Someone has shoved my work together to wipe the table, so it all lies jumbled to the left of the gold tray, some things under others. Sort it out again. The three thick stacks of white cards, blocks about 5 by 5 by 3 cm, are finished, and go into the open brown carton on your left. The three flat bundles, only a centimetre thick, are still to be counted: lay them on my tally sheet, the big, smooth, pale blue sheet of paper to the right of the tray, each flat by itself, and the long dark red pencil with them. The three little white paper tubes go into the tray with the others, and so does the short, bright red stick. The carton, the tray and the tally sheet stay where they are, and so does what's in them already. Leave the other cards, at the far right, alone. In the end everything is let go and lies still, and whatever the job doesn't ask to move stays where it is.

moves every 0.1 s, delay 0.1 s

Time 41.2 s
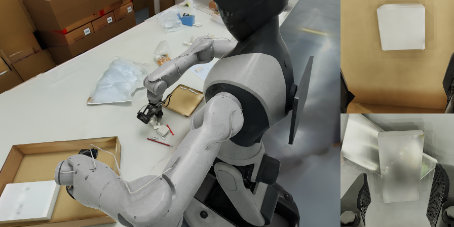C548 R478715427495600495425500566051e543629473 L418699329486595526599513509080e492608278

L504472508505502495500
L501472508506501496500
L500483504503501498500
Re497492498 L501487504502501498500
Re496491498 L503487505503501498500
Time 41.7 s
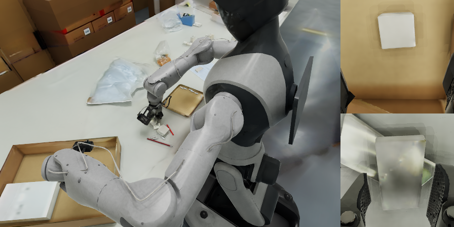C548 R478717427496600495425500566051e543629472 L420688332493594533600505507080e493609277

R499498502 L501486506503501499500
L502488505
L502490504501500499500
L502491504502501499500
L501493503
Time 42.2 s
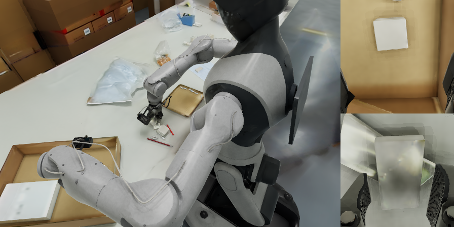C548 R478717427495600496425499566051e542627472 L422683334496593536600502506080e493609277

L501493503501500499500
L502493503
Re497494497 L501493503501501499500
Re497494497 L500495502
L499497501
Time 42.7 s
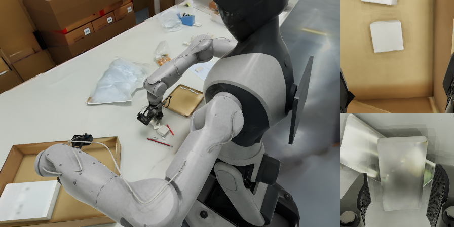C548 R478717427496600495425500566051e542626471 L422681335498593537600500506080e493609277

hold
hold
hold
R500501500500500499460
R500500500500500499460
R500500500500500500462
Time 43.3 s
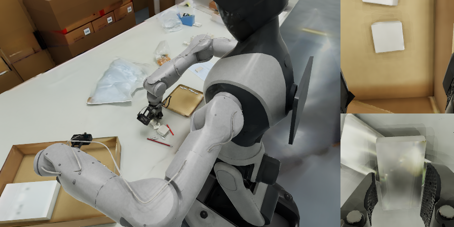C548 R478717427496600496425500566036e541626471 L422680335498593537600500505080e493609277

R500500501500500500467
R500500501500500500467
R500500501500500500467
R500490501
R500480500
R498472500
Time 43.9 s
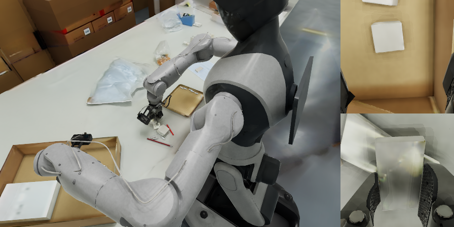C548 R478715427496600496424500566034e541624472 L422680335498593537600500505080e493609277

R498470500
R498469500
R499469500
R499481500
R499493500e499490499
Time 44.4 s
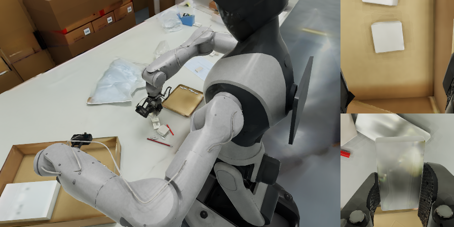C548 R478701427496600496424500566034e542618474 L422680335498593537600500505080e493609277

Re498493498
hold
hold
R500500498
hold
hold
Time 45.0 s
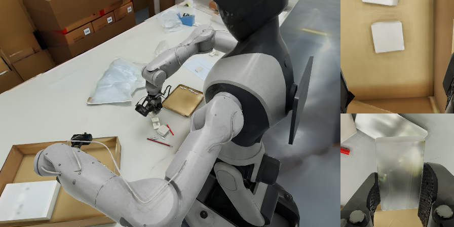C548 R478700428496600496425500566034e542615475 L422680335498593537600500505080e493609277

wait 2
R508492509500504500490
R515484519500508500490
R518479528501510500490
R518479528501511500490
R519481527500511500490e522478523
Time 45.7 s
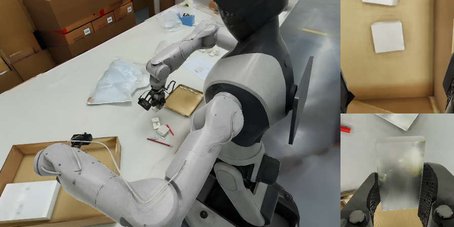C548 R483694434496600497432500574034e547611482 L422680335498593537600500505080e493609277

R520482528500511500490e523477522
R520485532501512501490
R521487531500512501490
R523492531500513500490 L508502508500501501500
R523495531500513500490e528489518 L517504517500503501500
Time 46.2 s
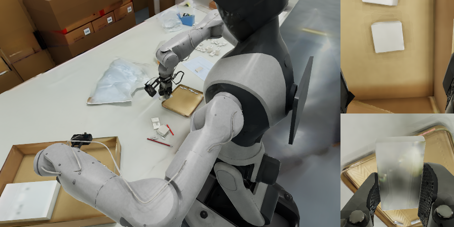C548 R493687447495600497449500586034e559604493 L423680336498593537600500505080e493609277

R524499531500513499490e528490516 L522505522500504501500
R523501532501514500490 L521505522500504501500
R523504531500515500490 L522506521500505501500
R524506530500514500490 L522506521500505501500
R524506530500515500490 L523506521500505501500
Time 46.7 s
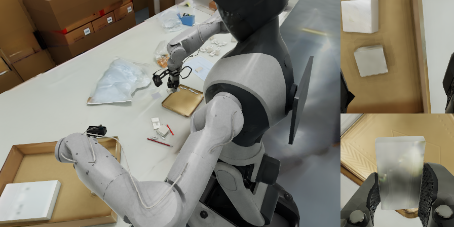C548 R505687462494600499471500596034e573602501 L432682346498593537600503498080e495610276

R524506530500515500490 L522506521499505501500
R523506530500515500490 L522506521499505501500
R523507530500515500490 L522506522500505501500
R523507530500515500490 L523506522500505501500
R523506529500515500490 L522506521500506502500
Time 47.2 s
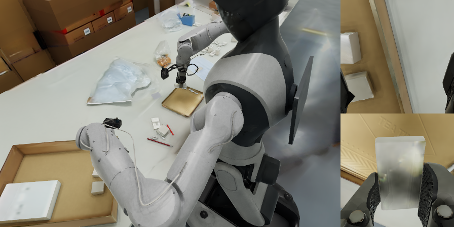C548 R517691477494600500500500600034e590604506 L444684359499593537599505489080e493609277

R524506529500515500490 L523506522500506502500
R524506530500515500490 L523506522500506501500e491492506
R524506530500515500490 L523506522500506501500
R523506530500515500490 L522506521499506501500
R523507529500514500490 L523506521499506501500
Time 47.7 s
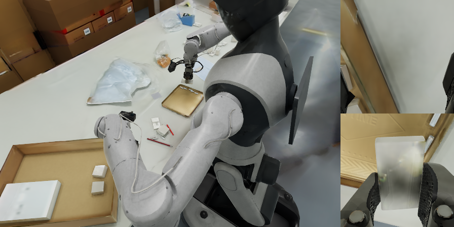C548 R527694490495600501523500597034e603606508 L453686369500593537598508480080e490607279

R523507530500514500490 L522505522500506502500
R524506530500515500490 L523506521500507501500
R524506530500515500490 L523506521500507501500
R524506530500514500490 L522506521500506502500
R524507531500514500490 L523506521500506501500
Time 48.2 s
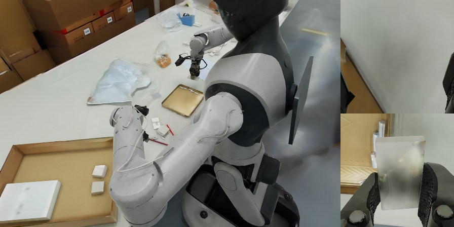C548 R538697504495600502546500589034e616609507 L463689380501593537595511470080e483604285

R524507530501513500490 L523506521500506501500
R524507530501513500490 L523506522500506501500e485503518
R524506529500513500490 L523506522500506501500e485505519
R524506530500512500490 L523506522501506501500
R524507529500511500490 L523505521500506501500
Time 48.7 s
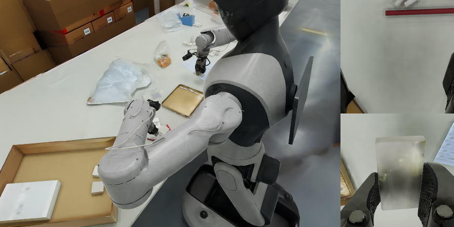C548 R549700519496600504564500577034e625611504 L474691392502593538591514461080e475603295

R524508529500511500490 L522505521500505501500
R524510528500509500490 L523505522500505501500
R524513527500506500490 L523505521500505501500
R516509516499503499490 L514503513500504501500
R513512512 L512503511500503501500e494506513
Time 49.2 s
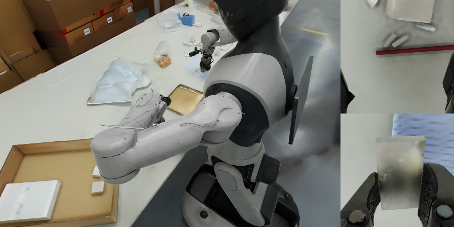C548 R560704532496600505574500567034e630613502 L484693402503593538587516453080e467603307

R511515512 L512503513501502501500e494508515
R513516512 L514503514501503500500
R508510506 L508502507
R504509503 L506502506
R503511503e499505500 L506502507500500500500
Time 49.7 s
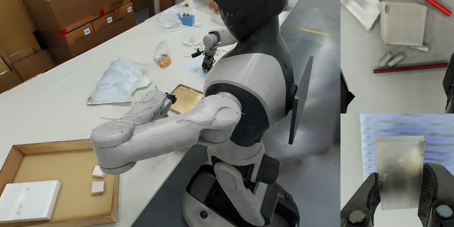C548 R564710537497600504575500567034e630614502 L489694407504592538585517450080e465605314

R504512503e499506500 L507502507500501500500
R504511502 L505502505
R503509501 L504502504500501501500
R502506501 L503502504
R502506501 L503501504
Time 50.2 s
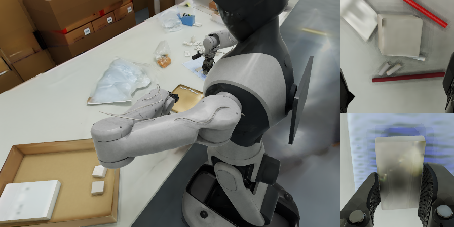C548 R565714539497600504575500567034e629616503 L492695410504592538584518449080e464605318

R502507501 L503501504
R502507501 L503501504
R502504500 L501501502
R502502500
hold
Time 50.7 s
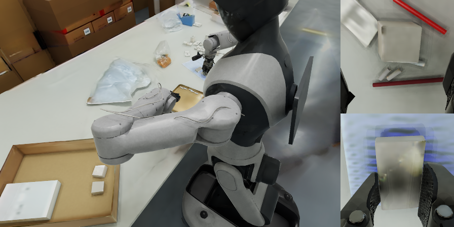C548 R565716539497600504574500567034e628616503 L493695412504592538584518448080e463606322

hold
R501500500500500500537 L497510496494500504490
R501500500500500500537 L495520493489500508490
R500485499502500502532 L498521494488501508493
R499470498503500503512 L498517495489501508500
